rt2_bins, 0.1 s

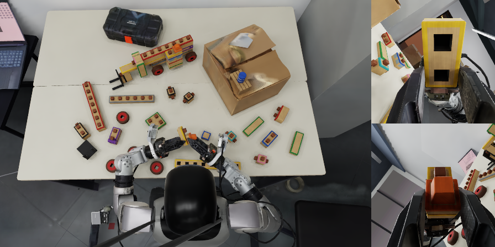R 252 -10 162, 59 75 28, 54 -11 -84, 31. L 248 19 156, 24 -94 25, -54 8 84, 31. Camera 14 3 1034, 32 0 -95, -2 -100 -1

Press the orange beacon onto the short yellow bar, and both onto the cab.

0 129 127 129 128 128 127 255 129 128 128 128 128 128 255
